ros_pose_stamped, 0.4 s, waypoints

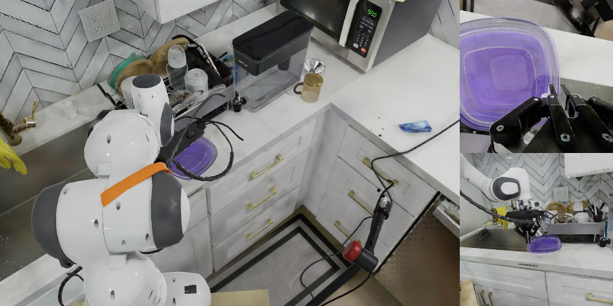R 455 1 66, 0 -1 -100, -71 71 0, 13. Camera -263 -153 1026, 62 -4 -78, -6 -100 0
pose: {position: {x: 0.4546, y: 0.0013, z: 0.0659}, orientation: {x: 0.383, y: -0.924, z: 0.003, w: 0.003}}
gripper: {position: 0.0133}

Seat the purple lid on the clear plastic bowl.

pose: {position: {x: 0.4542, y: 0.0020, z: 0.0666}, orientation: {x: 0.382, y: -0.924, z: 0.002, w: 0.001}}
gripper: {position: 0.0299}
